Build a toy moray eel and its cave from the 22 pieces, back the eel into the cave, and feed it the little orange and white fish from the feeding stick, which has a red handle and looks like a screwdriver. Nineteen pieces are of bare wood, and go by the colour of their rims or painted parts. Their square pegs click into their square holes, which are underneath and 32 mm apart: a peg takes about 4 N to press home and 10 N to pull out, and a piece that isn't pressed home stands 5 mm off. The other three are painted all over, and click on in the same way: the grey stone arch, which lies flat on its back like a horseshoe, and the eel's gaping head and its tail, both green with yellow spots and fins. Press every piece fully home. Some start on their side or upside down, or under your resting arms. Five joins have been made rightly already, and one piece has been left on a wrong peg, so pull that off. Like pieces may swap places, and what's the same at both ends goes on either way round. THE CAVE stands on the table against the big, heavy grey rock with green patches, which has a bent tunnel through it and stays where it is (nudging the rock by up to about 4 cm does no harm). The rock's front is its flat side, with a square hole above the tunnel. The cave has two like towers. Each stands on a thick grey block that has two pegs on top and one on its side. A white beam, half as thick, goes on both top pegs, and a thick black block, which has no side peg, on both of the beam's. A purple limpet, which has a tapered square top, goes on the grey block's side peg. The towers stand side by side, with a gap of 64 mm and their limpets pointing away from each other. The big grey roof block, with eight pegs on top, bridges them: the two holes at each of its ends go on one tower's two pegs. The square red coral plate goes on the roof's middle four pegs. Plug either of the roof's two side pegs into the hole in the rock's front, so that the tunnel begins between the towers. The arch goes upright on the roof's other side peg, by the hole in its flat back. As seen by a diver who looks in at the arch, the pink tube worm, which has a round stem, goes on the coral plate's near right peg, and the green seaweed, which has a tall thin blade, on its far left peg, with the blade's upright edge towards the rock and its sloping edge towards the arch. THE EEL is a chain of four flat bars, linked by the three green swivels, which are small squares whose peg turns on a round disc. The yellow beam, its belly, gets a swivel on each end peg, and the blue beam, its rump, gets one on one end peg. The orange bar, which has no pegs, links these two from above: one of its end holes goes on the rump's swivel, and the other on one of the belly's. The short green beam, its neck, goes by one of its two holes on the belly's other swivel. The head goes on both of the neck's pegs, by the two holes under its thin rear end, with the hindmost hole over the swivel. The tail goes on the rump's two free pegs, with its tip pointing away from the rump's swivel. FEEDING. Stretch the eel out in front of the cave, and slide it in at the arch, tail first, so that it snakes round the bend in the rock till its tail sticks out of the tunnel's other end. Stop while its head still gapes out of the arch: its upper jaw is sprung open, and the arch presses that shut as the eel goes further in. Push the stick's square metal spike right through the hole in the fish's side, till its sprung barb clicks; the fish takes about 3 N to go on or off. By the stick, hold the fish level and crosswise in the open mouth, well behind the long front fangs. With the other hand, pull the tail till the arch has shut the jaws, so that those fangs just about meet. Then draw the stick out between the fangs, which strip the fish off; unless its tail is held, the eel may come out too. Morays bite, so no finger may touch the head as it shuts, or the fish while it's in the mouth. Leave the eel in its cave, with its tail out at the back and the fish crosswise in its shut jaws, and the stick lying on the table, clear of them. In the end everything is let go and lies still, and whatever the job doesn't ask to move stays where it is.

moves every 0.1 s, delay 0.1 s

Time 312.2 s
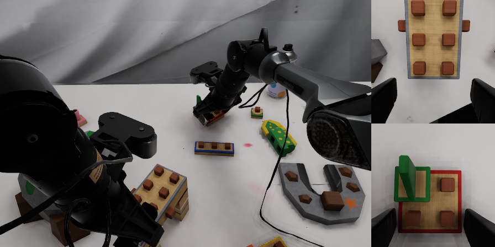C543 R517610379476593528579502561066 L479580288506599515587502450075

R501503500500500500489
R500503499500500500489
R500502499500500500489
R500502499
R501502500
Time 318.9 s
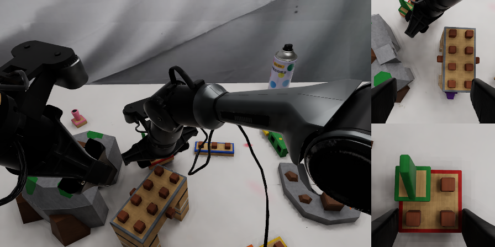C543 R483608341479592532587503549063 L470560299522590539588498453075

R502509498
R502506499
R501503500
hold
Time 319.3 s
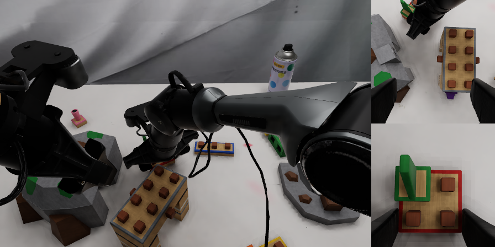C543 R483610341480593531587502549063 L470560299522590539588498453075

hold
R500501500500500500514
R500501500500500500514
R501501500500500499509
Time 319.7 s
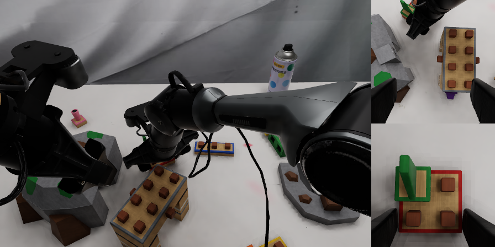C543 R483610341480593531587502549070 L470560299522590539588498453075

hold
hold
hold
hold
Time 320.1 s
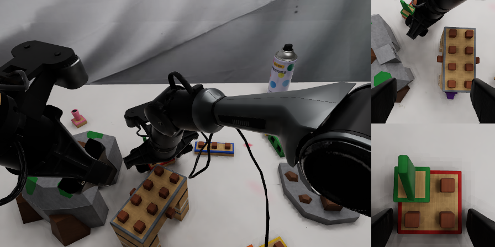C543 R483611341480593531587502549075 L470560299522590539588498453075

hold
hold
hold
hold
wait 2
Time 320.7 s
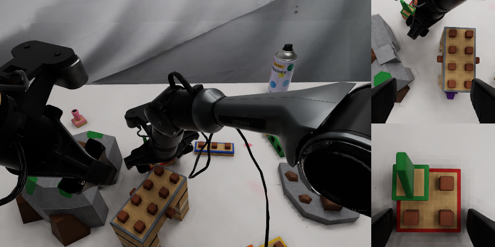C543 R484611341481593531587502549075 L470560299522590539588498453075

R499499501
R499499501
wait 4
R501490497 L499502509499496500480
R504481493 L498505519498492500480
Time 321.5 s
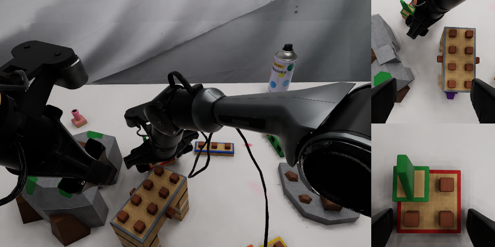C543 R484611341481593531587501549075 L470560300521590538589499454066

R512471499500502500500 L497508531498487500490
R519463506501505501500 L497509538499484499500
R522466510500506501500 L497508536499484499500
R529474517500508501500 L495508535499485499500
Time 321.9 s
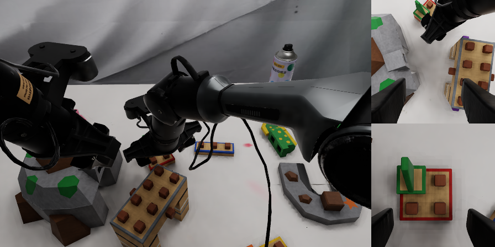C543 R486603340482593532588501548075 L468564309515591538594498466057

R535480524500509501500 L494509535499485499500
R537483527500510501500 L493509536500485499500
R527487521501508501500 L495505526500489499500
R524491517501507501500 L493506528500488500500
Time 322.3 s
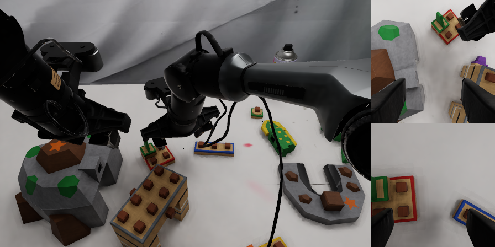C543 R497598349486593533593501538075 L466569321508592538599498484057

R524494517501507501500 L491508533500486500500
R526496518501507501500 L489510536500484500500
R523497516501506501500 L486511537500484499500
R518499512501504501500 L485511538500484499500
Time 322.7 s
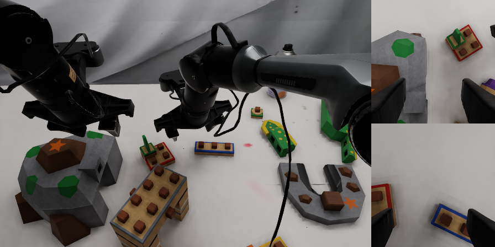C543 R503598353488593534595500532075 L462574331501593537600499500057

R513500509501503501500 L484511538500484499500
R508500506 L483512537500483499500
R506500504 L481512536500483500500
R504500503 L480512536500483500500
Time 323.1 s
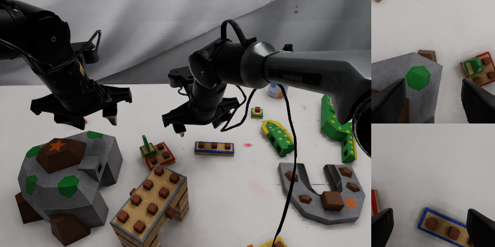C543 R506598355489593534595501530075 L457579342495593535599499516057

R504500502 L478512535500484500500
R504500502 L476513533499484500500
R504500502 L475514532499483500500
R503498502 L482508520499488500500
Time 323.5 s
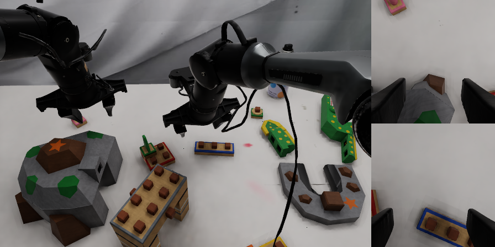C543 R506599355489593534595501530075 L450585354489593534594500533057

R501497502 L481508519499488501500
R500497501 L479509522499487501500
R500497500 L474511527499485501500
L479508518499488501500
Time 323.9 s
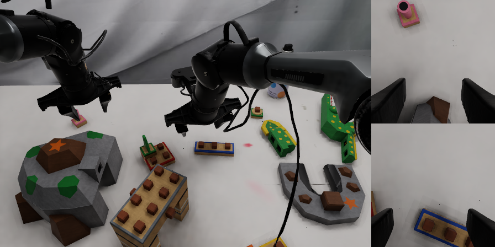C543 R507598355488593535596501530075 L442590364483594531588501548057

L478508517500488501500
L477509520500487501500
L475509522500486501500
L478507516499488501500
